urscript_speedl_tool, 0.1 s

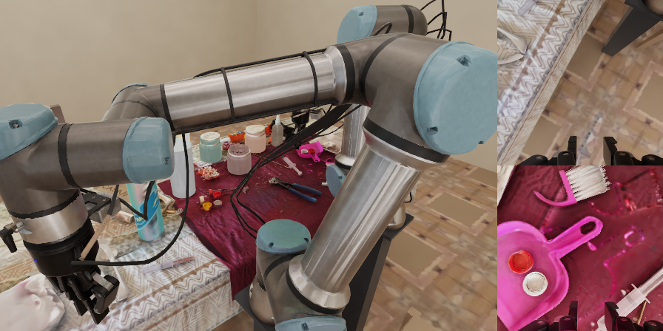R 222 608 1227, 0 100 0, -42 0 -91, 30. L -246 432 295, 0 100 0, 91 0 -41, 30. Camera 688, 0 50 86, 100 0 0

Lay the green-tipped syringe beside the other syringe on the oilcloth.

speedl(in_tool([0.009, 0.065, 0.035, 0.00, 0.00, 0.85]), a=5) # right
rq_move(169) # right
speedl(in_tool([0.000, 0.000, 0.000, 0.00, 0.00, 0.00]), a=5) # left
rq_move(168) # left
